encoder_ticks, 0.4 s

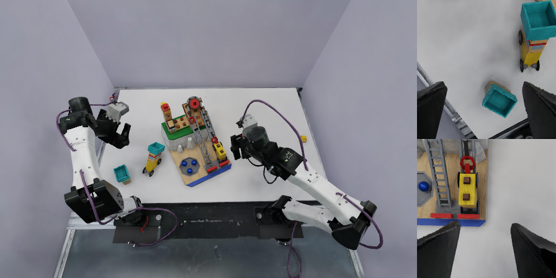R joints 44 57 56 -35 14 11, 231 -123 225, 74 38 -56, 45 -89 -1, 56. L joints 25 78 82 -70 28 50, 275 366 221, 51 -29 -81, -53 -85 -3, 87. Camera -173 14 950, 51 -2 -86, -1 -100 1
2548,2692,2683,1646,2203,2176,56,2327,2936,2980,1254,2363,2612,87

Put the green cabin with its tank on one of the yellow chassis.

2454,2648,2803,1398,2103,2108,56,2398,2941,2896,1146,2374,2904,88
